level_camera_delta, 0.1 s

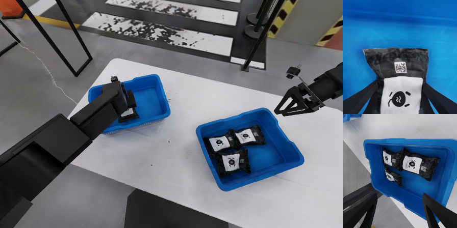R 354 420 248, -56 81 -17, 78 59 22, 67. L -206 577 362, -6 97 22, 94 -2 34, 58. Base. Camera 600, 0 87 50, 100 0 0

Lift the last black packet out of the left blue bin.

R499500500499501499501 L507494496499500498472 B500500500
